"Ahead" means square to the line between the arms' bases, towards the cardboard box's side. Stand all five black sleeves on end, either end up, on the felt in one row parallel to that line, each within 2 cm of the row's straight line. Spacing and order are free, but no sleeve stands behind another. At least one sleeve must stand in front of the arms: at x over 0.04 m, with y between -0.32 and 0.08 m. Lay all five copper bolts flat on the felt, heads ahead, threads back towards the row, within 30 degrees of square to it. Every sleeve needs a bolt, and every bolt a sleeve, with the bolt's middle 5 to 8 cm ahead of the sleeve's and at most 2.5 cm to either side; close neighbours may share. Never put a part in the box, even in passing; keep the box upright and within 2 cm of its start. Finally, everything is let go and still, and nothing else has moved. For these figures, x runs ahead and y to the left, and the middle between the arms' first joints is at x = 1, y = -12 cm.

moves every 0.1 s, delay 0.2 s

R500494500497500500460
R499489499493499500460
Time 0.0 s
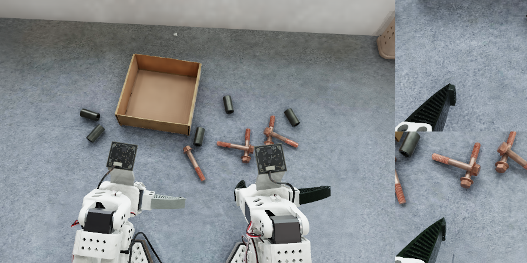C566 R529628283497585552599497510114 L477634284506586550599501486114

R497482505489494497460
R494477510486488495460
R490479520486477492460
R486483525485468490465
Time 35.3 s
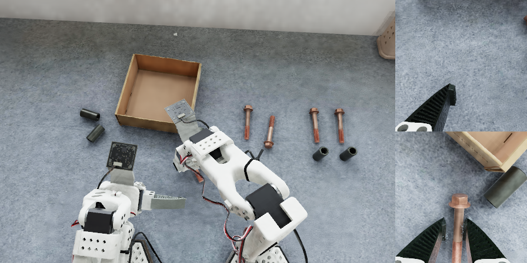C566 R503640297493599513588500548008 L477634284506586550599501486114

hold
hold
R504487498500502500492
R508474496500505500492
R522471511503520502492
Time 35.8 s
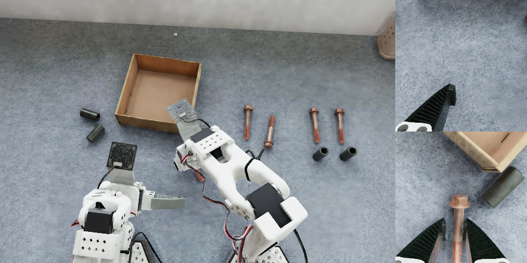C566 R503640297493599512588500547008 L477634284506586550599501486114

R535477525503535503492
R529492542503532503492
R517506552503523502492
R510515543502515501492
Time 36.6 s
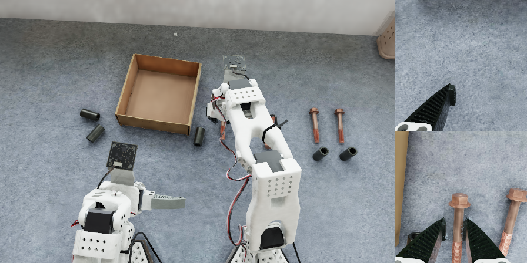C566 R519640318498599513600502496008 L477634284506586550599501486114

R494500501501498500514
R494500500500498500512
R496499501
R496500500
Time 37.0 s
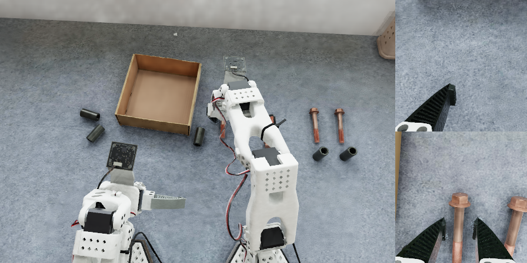C566 R519640319498599516600503496021 L477634284506586550599501486114

R496500500
R496500499
R496500499
R497500499
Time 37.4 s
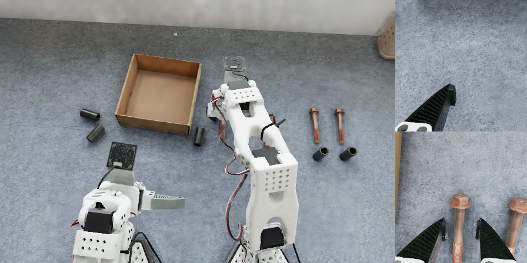C566 R519640319498599516600503496021 L477634284506586550599501486114

R498499500
hold
hold
hold
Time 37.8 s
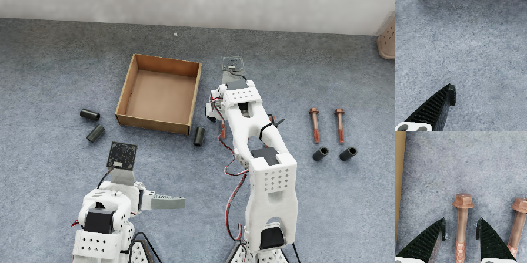C566 R518640319498599516600503497021 L477634284506586550599501486114

R503489500500501500500
R505478500
R525478496495506499500
R544482492491511498500
R553486486488515499500
R550486483487513500500
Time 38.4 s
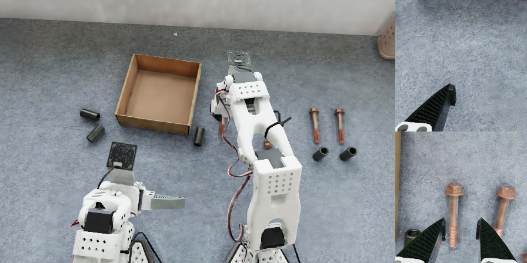C566 R527634316500600506599500490021 L477634284506586550599501486114

R536494487491510501500
R522503491495507501500
R510504494497502501500
R507501497
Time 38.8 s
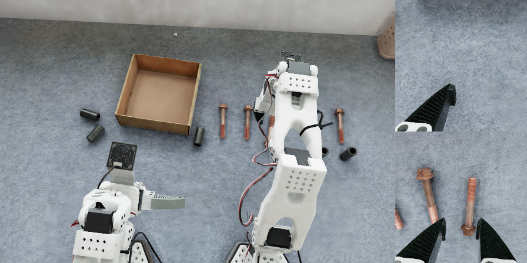C566 R540630312500600496597499477021 L477634284506586550599501486114

R503500499
R503500499
R503500499
R503500499
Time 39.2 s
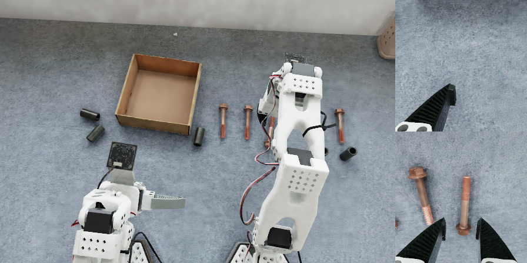C566 R541631311500600495597499477021 L477634284506586550599501486114

R503500499
hold
hold
hold
hold
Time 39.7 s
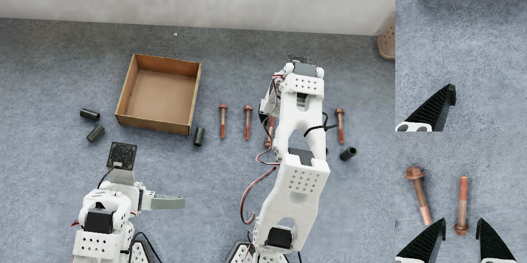C566 R542631311500600495597499476021 L477634284506586550599501486114

R499507501
R497513501500499500500
R497518501
R497520501
R498517501
R498512500
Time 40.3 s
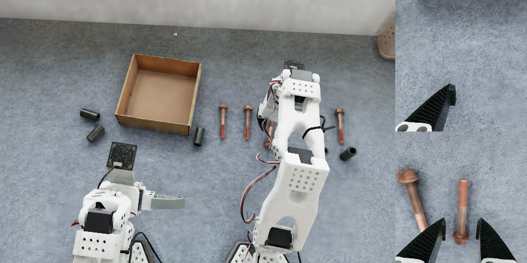C566 R542636311500600494597499476021 L477634284506586550599501486114

R502506500500501500478
R505502500500502500478
R503500501501501500487
R502500500500501500492
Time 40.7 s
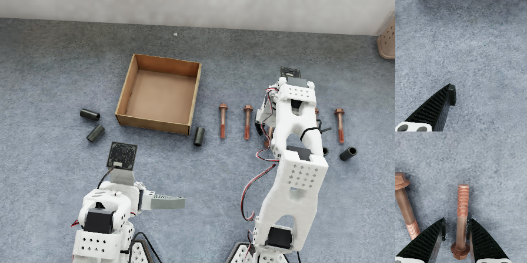C566 R542640310499600493597499476008 L477634284506586550599501486114

R501500500500501500492
R501500500500501500492
hold
R501491501501495500492
R500482502501489501492
R500484505502472501492
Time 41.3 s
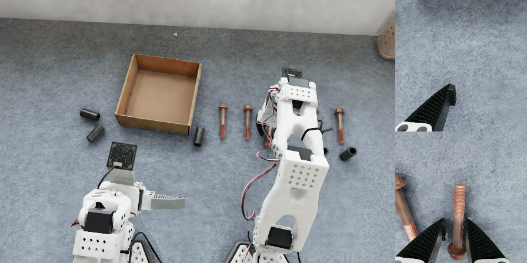C566 R543640310499600492597499478008 L477634284506586550599501486114

R501489510505457502492
R500495508504452502492
R499496509504450501492
R499497509504449501492
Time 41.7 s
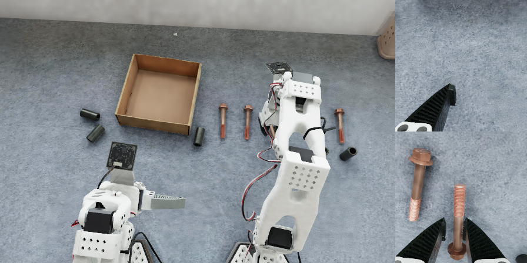C566 R543637311500600493597502524008 L477634284506586550599501486114

R498497509504449501492
R498498508504449500492
R498498508504449500492
R497498507504449499492
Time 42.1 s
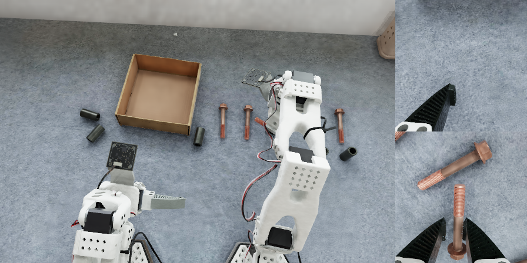C566 R542636314501600497544502590008 L477634284506586550599501486114

R497498507504450499492
R497498506503450498492
R497498505503449498492
R498498505504449497492
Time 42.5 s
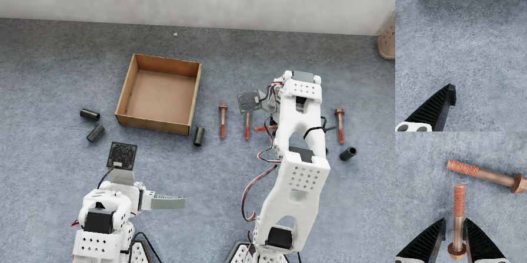C566 R541636316502600501469499595008 L477634284506586550599501486114

R498498504504449497492
R499500503503451496492
R499500503503454496492
R500503503502462497492
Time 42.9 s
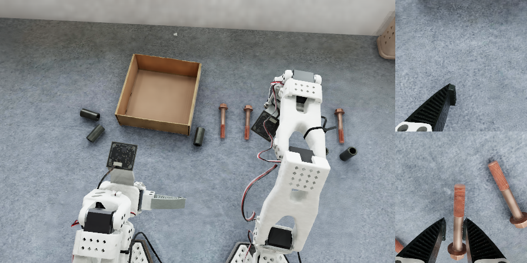C566 R540636317503600508412499547008 L477634284506586550599501486114

R500508502502469497492
R500512502502484498492
R500513501501496499492
R501507502501500500514
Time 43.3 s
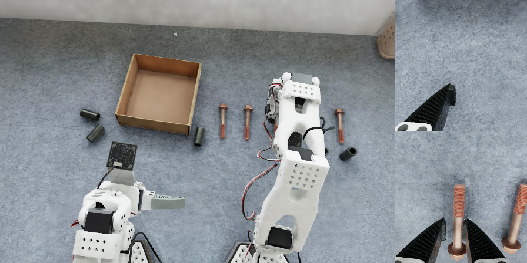C566 R540638318503599510400502507008 L477634284506586550599501486114

R502501501501501500514
R502500501501501500512
hold
hold
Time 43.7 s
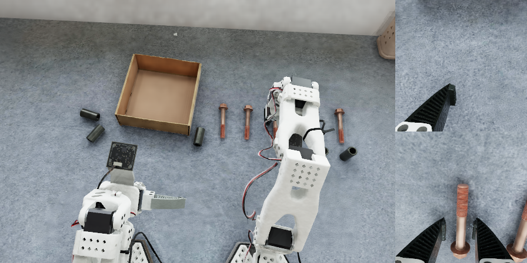C566 R541640318503599511400503506019 L477634284506586550599501486114

hold
hold
R501489499 L500495500498500500460
R502479498501501500500 L500491500497500500460
R515474486502508499500 L506482506497500498460
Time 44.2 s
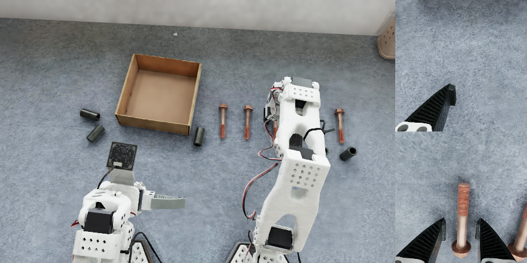C566 R541640318503599512400503506021 L476634284506587548599501486104

R529475475504515499500 L511476511497500496460
R535481462505522499500 L522482522500502493462
R535485457506524497500 L531492530504502491475
R531489450506526497500 L537497531503502490490
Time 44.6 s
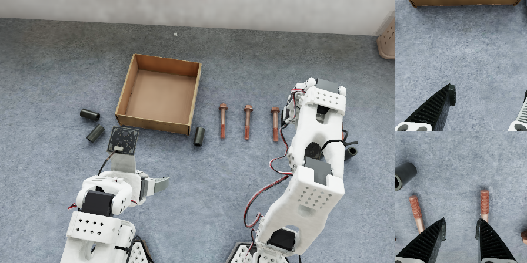C566 R551630309508598516403504525021 L481627289511588545599495485044

R526490448506527496500 L541496531502502489500
R517491451505525496500 L538500528502502491500
R511490455505523496500 L534504524501502493500
R506496469503516496500 L521510516500501496500
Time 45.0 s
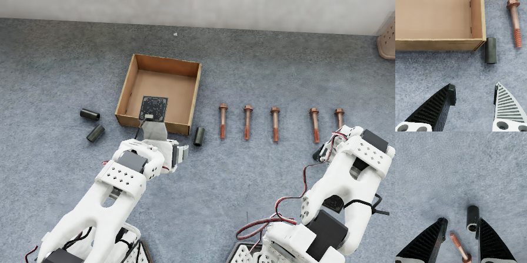C566 R561626290518597519417505555021 L494626300522585547597484483035

R502503481502510498500 L510514510
R499503491500505500500 L503510504
L502502501
hold
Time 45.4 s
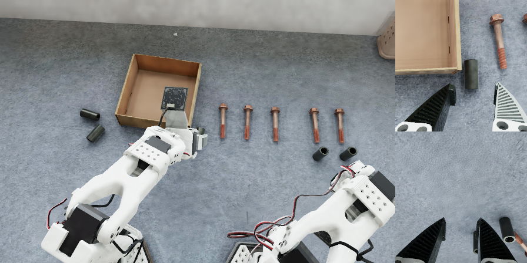C566 R563625279525595518430505571021 L501630306526584547596480482035

hold
hold
hold
hold
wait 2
